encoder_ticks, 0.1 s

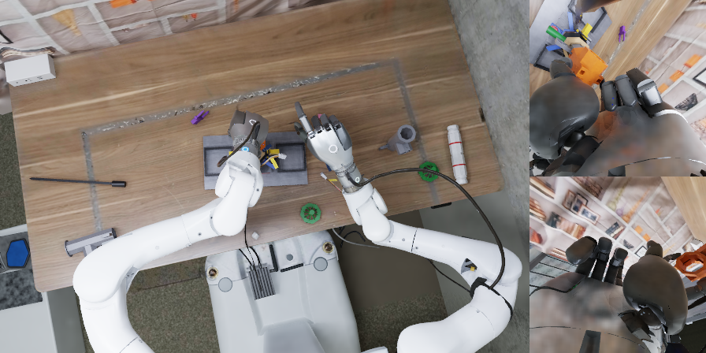R joints -14 -68 -82 -124 -37 -46 -43, 599 -140 298, 90 21 -39, -40 5 -91, 61, tips -58 -124 241, -55 -199 240, -11 -127 172, 11 -127 167, 23 -134 139. L joints -31 33 95 -115 31 49 -54, 572 -3 249, 4 33 -94, 99 -14 -1, 60, tips -80 130 220, -80 204 221, -32 148 127, -13 151 125, 2 166 111. Camera 290 20 1384, 16 -3 -99, -21 -98 0
1891,1271,1116,640,1632,1523,1562,61,-58,-124,241,-55,-199,240,-11,-127,172,11,-127,167,23,-134,139,1692,2423,3124,734,2406,2604,1428,60,-80,130,220,-80,204,221,-32,148,127,-13,151,125,2,166,111

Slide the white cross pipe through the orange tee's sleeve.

1850,1248,1132,620,1691,1504,1511,62,-58,-124,241,-55,-199,240,-11,-127,172,11,-127,167,23,-134,139,1670,2433,3112,712,2400,2609,1407,63,-80,131,220,-80,203,222,-32,148,127,-13,151,125,2,166,111
